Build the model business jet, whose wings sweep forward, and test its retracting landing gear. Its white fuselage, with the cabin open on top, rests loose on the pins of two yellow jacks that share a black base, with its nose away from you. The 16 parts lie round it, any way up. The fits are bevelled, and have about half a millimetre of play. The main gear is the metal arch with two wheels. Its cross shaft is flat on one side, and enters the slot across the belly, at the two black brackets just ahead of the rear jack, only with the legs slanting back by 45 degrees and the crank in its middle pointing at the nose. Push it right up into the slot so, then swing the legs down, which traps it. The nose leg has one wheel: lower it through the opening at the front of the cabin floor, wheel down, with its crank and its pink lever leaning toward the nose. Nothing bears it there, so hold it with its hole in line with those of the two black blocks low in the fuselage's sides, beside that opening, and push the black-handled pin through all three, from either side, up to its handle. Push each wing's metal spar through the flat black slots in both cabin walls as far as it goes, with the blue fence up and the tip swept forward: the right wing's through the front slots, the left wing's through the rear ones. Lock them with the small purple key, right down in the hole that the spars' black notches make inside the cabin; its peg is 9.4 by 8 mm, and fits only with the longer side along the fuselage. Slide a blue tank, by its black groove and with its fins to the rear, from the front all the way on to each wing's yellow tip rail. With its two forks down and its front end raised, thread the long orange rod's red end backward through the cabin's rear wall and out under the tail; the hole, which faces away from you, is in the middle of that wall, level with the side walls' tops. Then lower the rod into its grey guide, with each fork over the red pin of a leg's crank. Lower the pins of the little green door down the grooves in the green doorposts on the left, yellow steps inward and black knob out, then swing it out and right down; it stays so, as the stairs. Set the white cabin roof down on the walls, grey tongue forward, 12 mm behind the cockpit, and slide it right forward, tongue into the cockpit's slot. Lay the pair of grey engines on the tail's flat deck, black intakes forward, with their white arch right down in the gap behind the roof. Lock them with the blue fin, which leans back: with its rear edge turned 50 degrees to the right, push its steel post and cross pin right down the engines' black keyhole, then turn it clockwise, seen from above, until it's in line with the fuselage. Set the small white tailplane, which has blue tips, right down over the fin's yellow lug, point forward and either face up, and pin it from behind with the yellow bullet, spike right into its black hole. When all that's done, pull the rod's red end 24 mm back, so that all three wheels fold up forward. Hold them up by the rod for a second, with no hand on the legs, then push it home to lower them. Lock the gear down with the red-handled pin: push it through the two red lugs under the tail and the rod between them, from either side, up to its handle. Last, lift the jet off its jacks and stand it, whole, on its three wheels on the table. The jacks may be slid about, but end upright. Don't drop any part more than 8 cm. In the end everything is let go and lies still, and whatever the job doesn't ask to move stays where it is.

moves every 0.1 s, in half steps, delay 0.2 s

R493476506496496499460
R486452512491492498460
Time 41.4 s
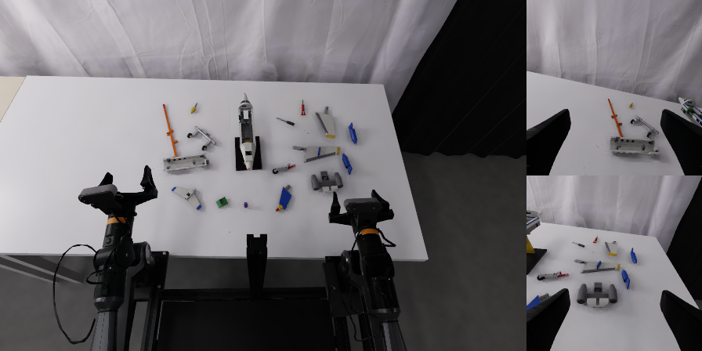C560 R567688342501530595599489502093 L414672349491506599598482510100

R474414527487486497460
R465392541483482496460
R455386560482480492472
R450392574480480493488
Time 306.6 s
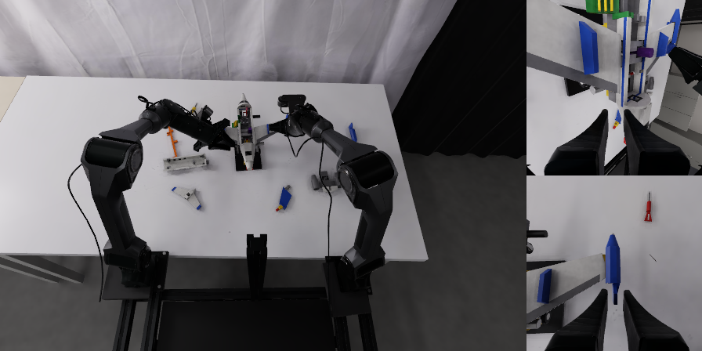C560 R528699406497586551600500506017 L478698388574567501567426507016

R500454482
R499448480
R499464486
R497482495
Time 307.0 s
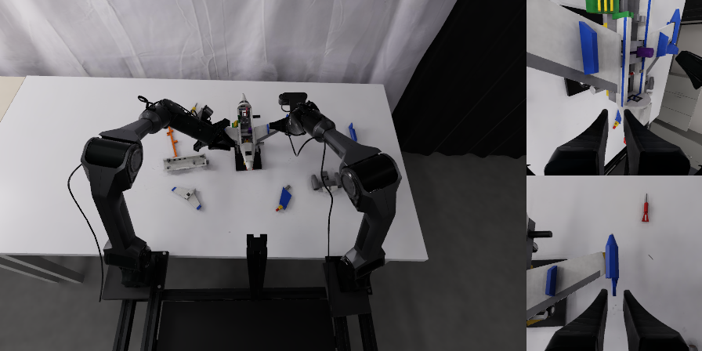C560 R528693404498586551600500505017 L478698388574567501567426507016

R498494499
hold
hold
hold
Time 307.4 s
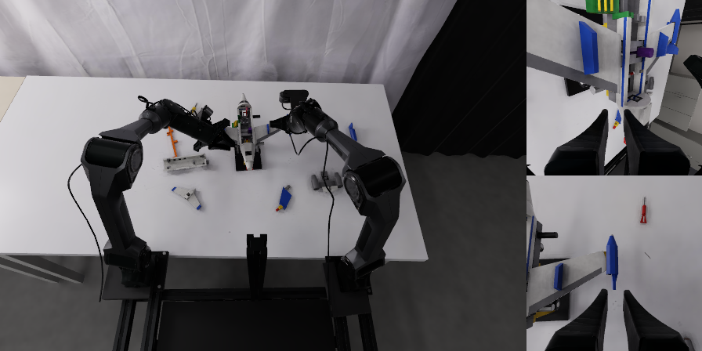C560 R528691403498586551600500505017 L478698388574567501567426507016

R496498501
R499498502
hold
hold
hold
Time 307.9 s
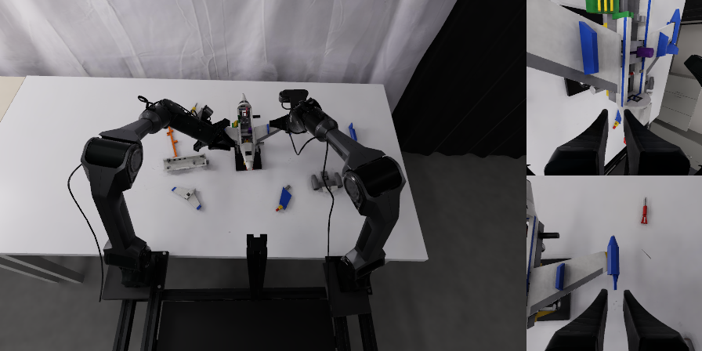C560 R528691403497586551600500506017 L478698388574567501567426507016

hold
R520502507500500500505
R542504513498500500505
R565504521496498499510
R580506526496498499508
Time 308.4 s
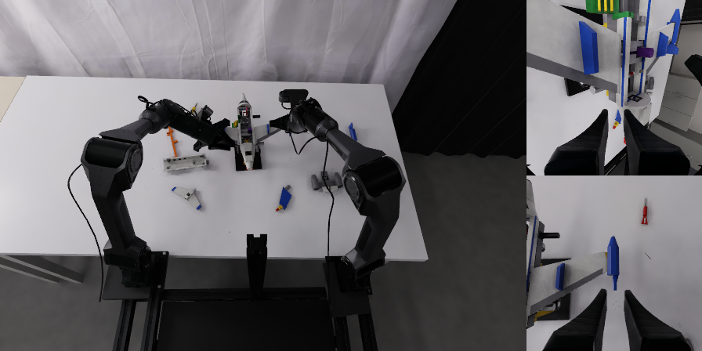C560 R531691404497586550600499506022 L478698388574567501567426507016

R576504527498498499505
R578510526496498499507
R581514528496498499506
R581518528494498499500
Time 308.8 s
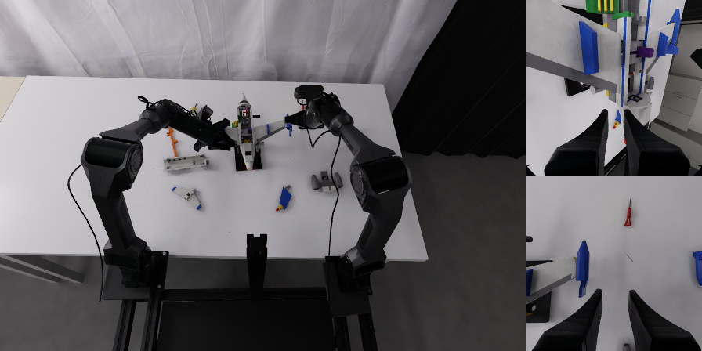C560 R542690407497587549600499507031 L478698388574567501567426507016

R582528525494498499500
R580534526493498498500
R580538524493498498500
R578542524494498499500
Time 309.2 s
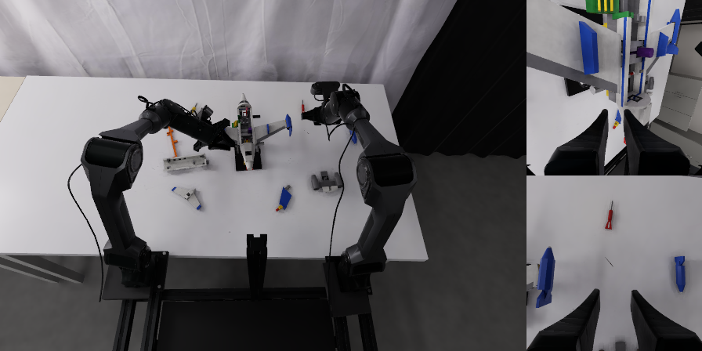C560 R555693412497588547600499509033 L478698388574567501567426507016

R576548525494498499500
R572550524494498499500
R572556524494498499500
R572558526
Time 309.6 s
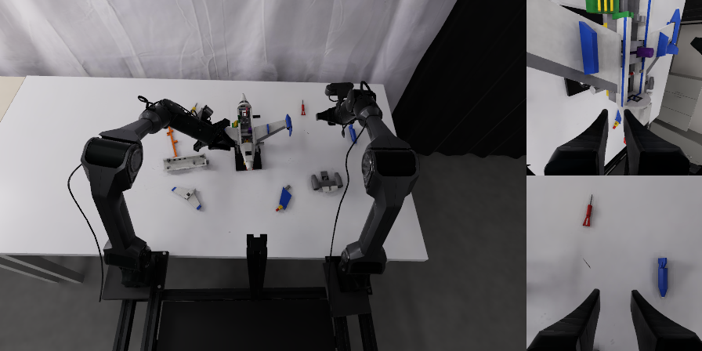C560 R569700416496590544599499510033 L478698388574567501567426507016

R570558524496498499500
R566556525
R559550525498498500500
R551542523
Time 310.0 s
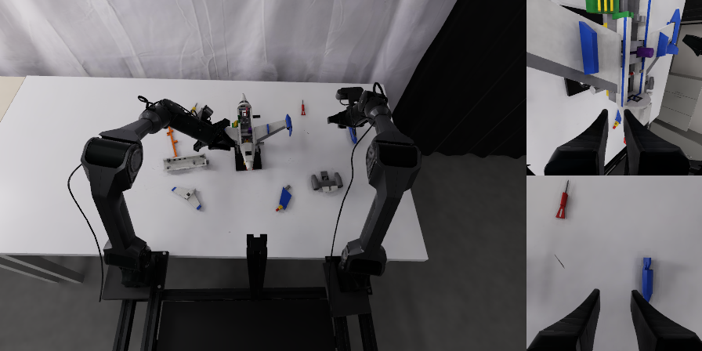C560 R578707419496591541599499512033 L478698388574567501567426507016

R543536518
R534528512
R529526511500502498500
R526522512
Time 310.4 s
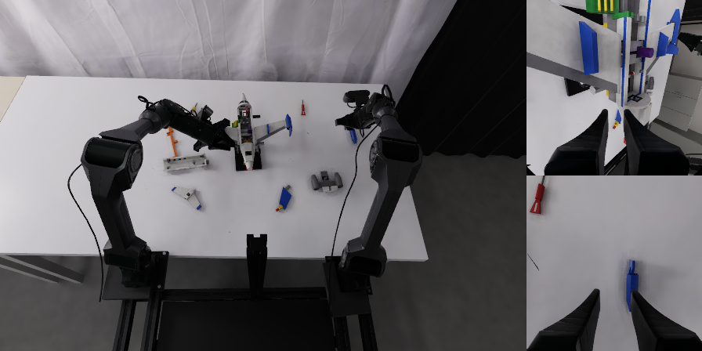C560 R585713421495592540599500513033 L478698388574567501567426507016

R523520511
R524520507
R524520507
R522520507
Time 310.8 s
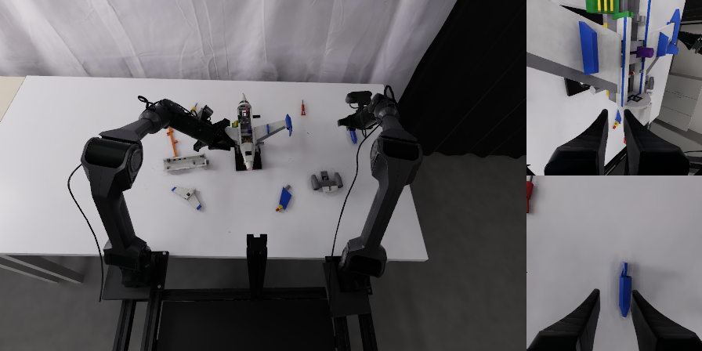C560 R588715422495592540599500513033 L478698388574567501567426507016

R520518507500500500500
R516514506
R512512505
R509512502
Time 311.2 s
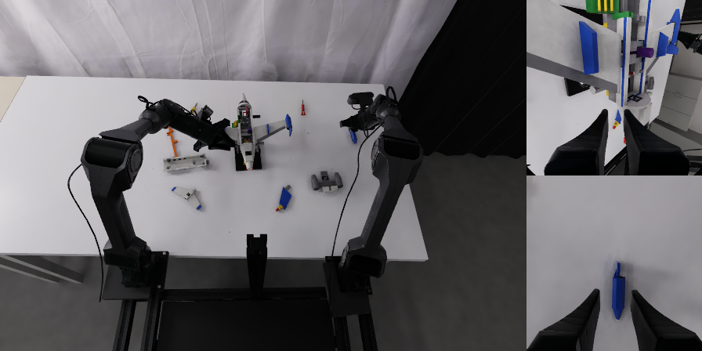C560 R590716423495592540599499514033 L478698388574567501567426507016

R506512501
R506512499
R506510499
R506508501
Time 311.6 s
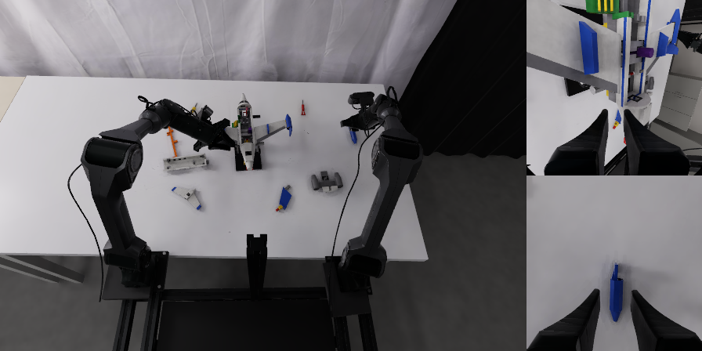C560 R590717423495592540599499514033 L478698388574567501567426507016

R504506501
hold
hold
hold
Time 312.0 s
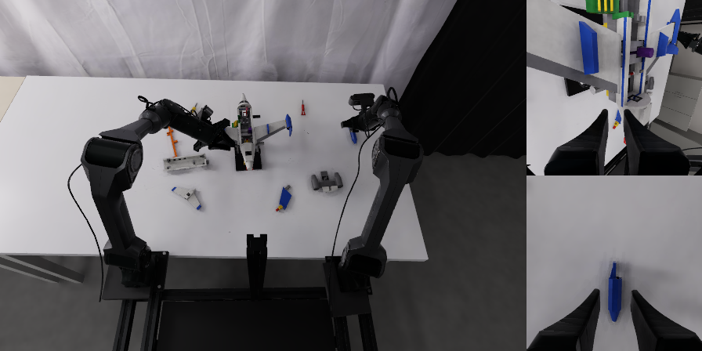C560 R591718423495592539599500513033 L478698388574567501567426507016

hold
R499510504
R499524506
R498532509500502498500
R498532509
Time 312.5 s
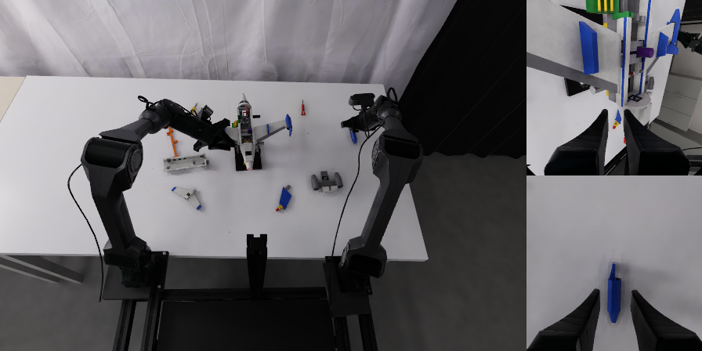C560 R591719424495592540599500513033 L478698388574567501567426507016

R496526507
R495516505
R495514505
R496514507
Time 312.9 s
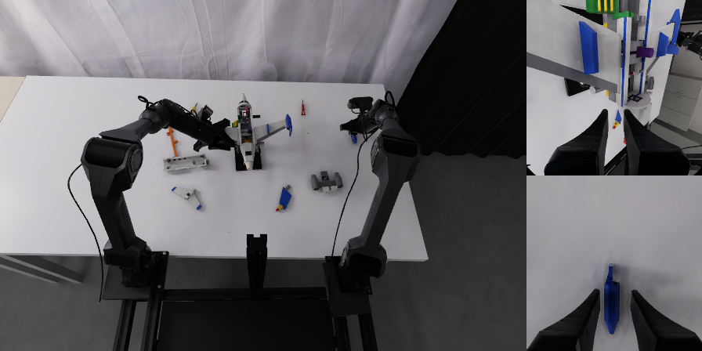C560 R591724425496592539599499512033 L478698388574567501567426507016

R496516507
R494516508
R493512506
R495506503
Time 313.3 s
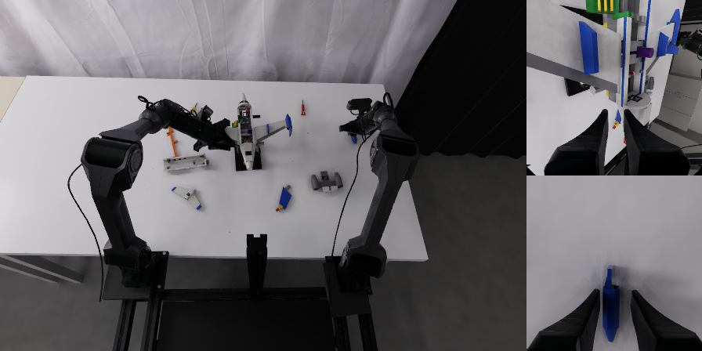C560 R591726425496592539599499512033 L478698388574567501567426507016

R495502503
R494500501
R494500501
R494500501
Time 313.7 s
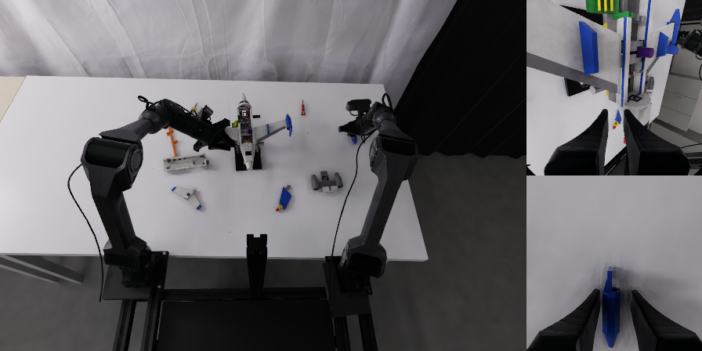C560 R591727426496592539599499512033 L478698388574567501567426507016

R494500501
hold
hold
hold
hold
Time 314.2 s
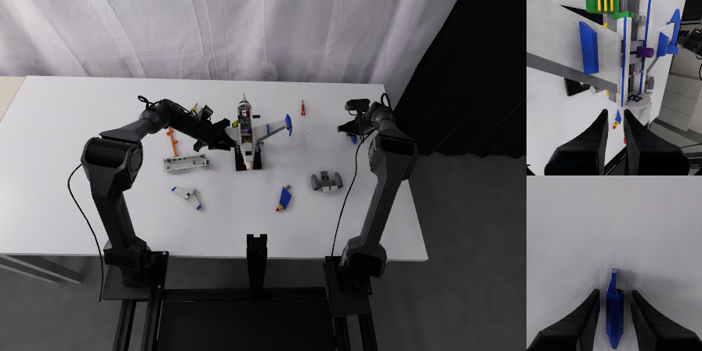C560 R590727426496592539599499512033 L478698388574567501567426507016

hold
R501500498
R501502496500500498500
R501502496
R501502496
R499502494
R499502494
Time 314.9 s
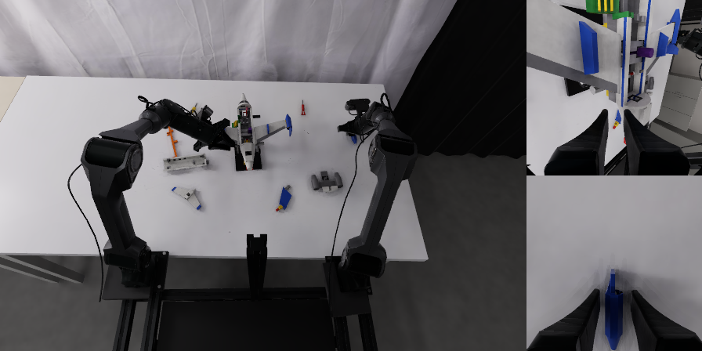C560 R591727426497592540599498512033 L478698388574567501567426507016

R499500496
hold
R500496500
R500496500
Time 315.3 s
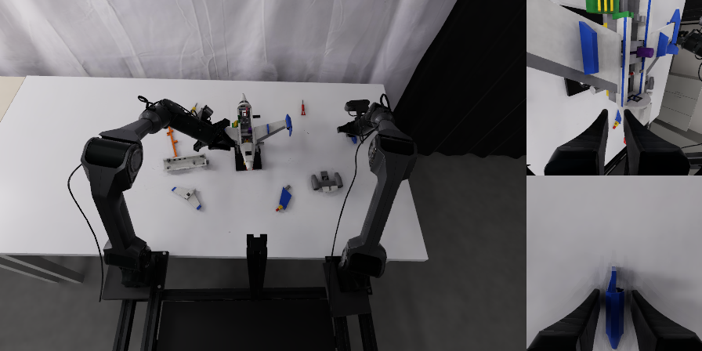C560 R590728425497592539599499512033 L478698388574567501567426507016

hold
R500496500
R500496500
R500496502
hold
R500498502500500500466
R500498500500500500466
R500498502500500500480
R500498502500500500483
R500498500500500500483
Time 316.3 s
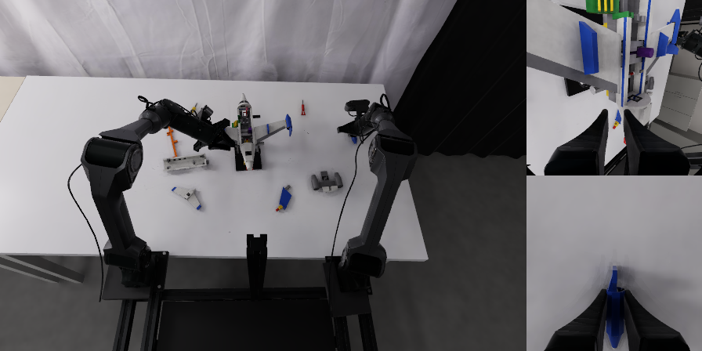C560 R590728425497592539599499512017 L478698388574567501567426507016

R500498500500500500483
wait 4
R500476500 L505484485489490497500
R500454500501500498490 L510468467480482494500
R484438502511494487490 L515450451471472491500
R470434503519488477490 L519434444468468487500
R453442503524480472490 L524430439466468486500
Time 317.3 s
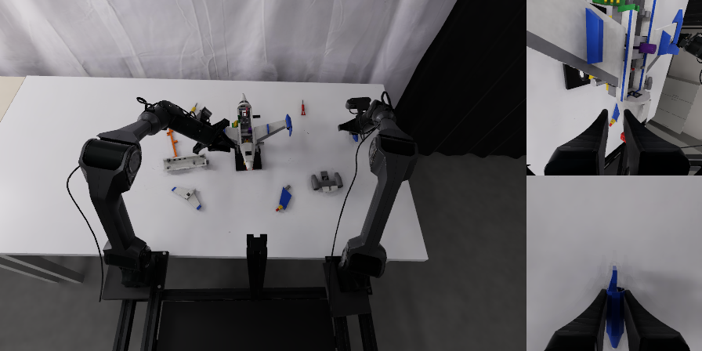C560 R590721426499591541599496512017 L478695385575566501564426519016

R446448505528478471490 L526430436464468486500
R439450502531476474490 L523432435464468486505
R435446501533474476490 L523432433464468486505
R428444499534472479490 L523432433464466486500
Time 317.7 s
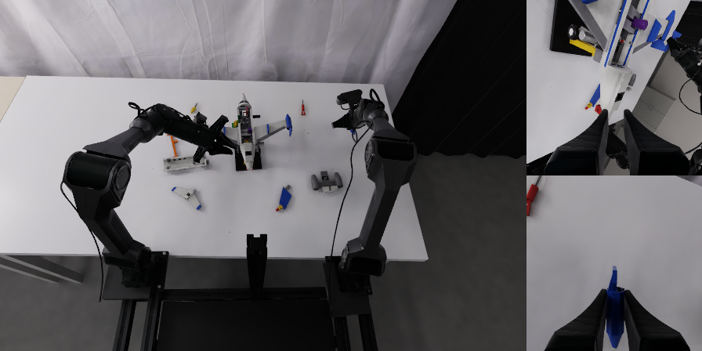C560 R580710426507583555594476524017 L481683374579561505551429548019

R420444494535470481490 L523432435464466486500
R422448490534470486490 L519440444468468487500
R423452486531470491490 L517448453472472488500
R438464488523476494490 L514460464479478491500
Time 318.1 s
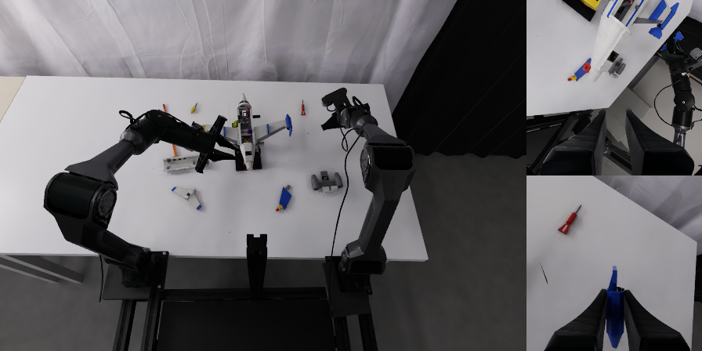C560 R569702425505572569587463532017 L484674364582557507538436567020

R437466484521476495490 L509476479488488495500
R433466477521474495490 L504486491495494497500
R437470476521474495490 L503492497
R432470473522472497490 L503492497
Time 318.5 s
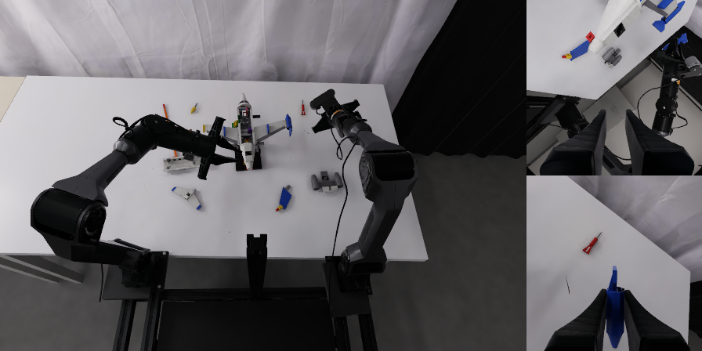C560 R557695422496562578580456540017 L486670360583555509530442576020

R429470470522470497490 L503494497
R430472467520472497490 L503494497
R429472462518472500490 L501494498
R428474458517472502490 L501496498
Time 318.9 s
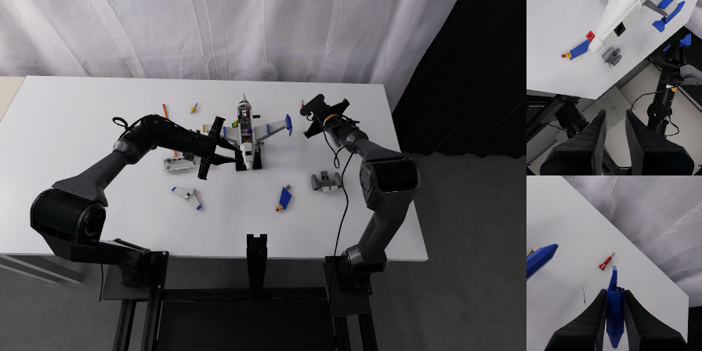C560 R548690417486555583573449546017 L486670360583554509530442576020

R432476455517472502490
R431478451515470505490
R430480447515470505490
R429480445514470507490
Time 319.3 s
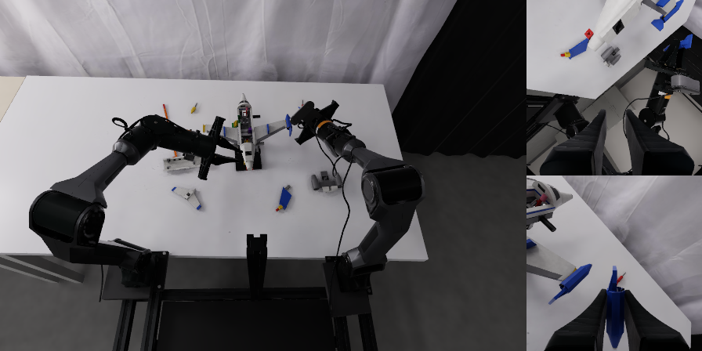C560 R535685410471546584565445553017 L486669360583554510529441576020

R432482440514470507490
R434482438512470507490
R435484433512468507490
R436484429510468508490
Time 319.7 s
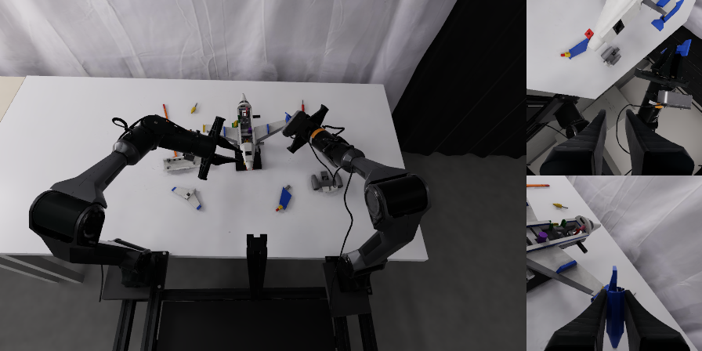C560 R525682400456539581557443559018 L486669360583554510529441576020

R439486426510468508490
R441488424508468508490
R459494448506478507490
R462496445504478507490
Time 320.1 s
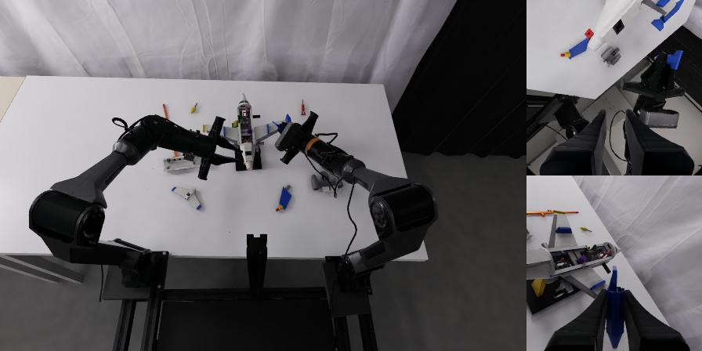C560 R515679389442533574548441564018 L486669360583554510529441576020

R460496436504476509490
R454494421504472509490
R463496441504478507490
R469496442502478508490
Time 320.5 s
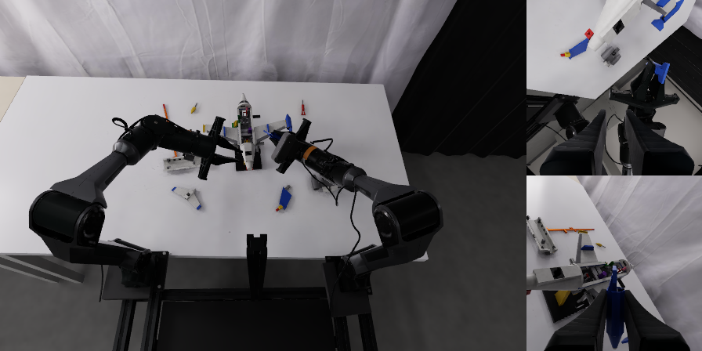C560 R509678380432529567542440568018 L486669360583554510529441576020

R471498441502480508490
R473498439500478508490
R474500444499480506490
R481500457499484506490
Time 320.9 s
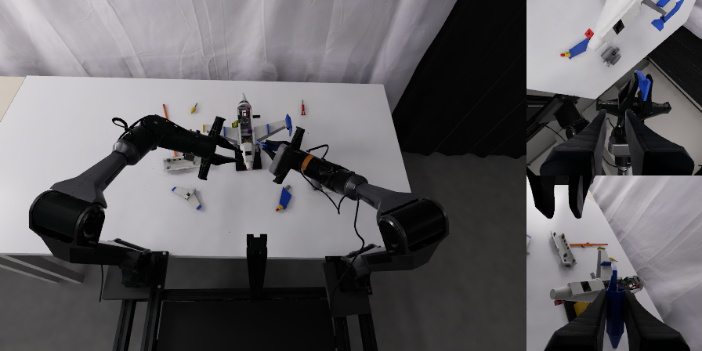C560 R505677371424526559535440572018 L486669360583554510529441576020

R485502463499488506490
R488502468499490506490
R489502472499492504490
R492502475499492504490
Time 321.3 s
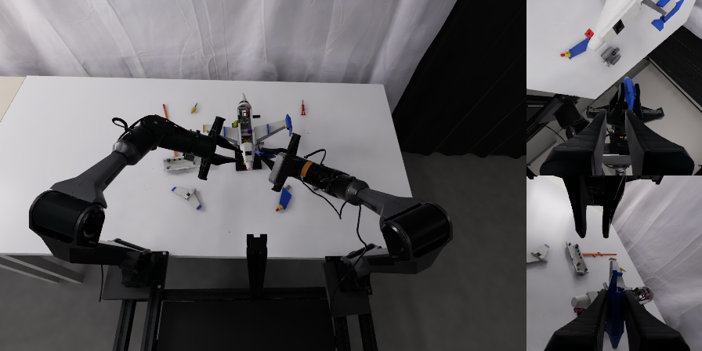C560 R503676366420524555532440573018 L486669360583554510529441576020

R492502477499492504490
R492504477499492504490
R492502477499492504490
R493504481499494502490
